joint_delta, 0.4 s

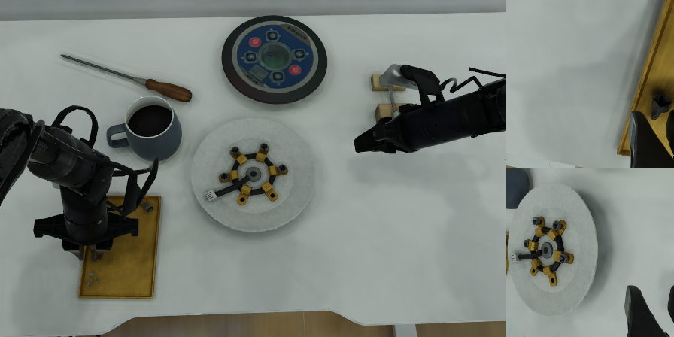R joints -4 136 -65 73 42 -81, 389 -184 88, 16 64 -76, 27 -76 -59, 26. L joints -14 131 -53 16 29 -33, 252 259 28, -20 17 -97, 2 -98 -17, 21. Camera 8 34 863, 41 -4 -91, -5 -100 2

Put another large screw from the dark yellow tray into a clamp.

R500500500500500500501 L501516491500477499499
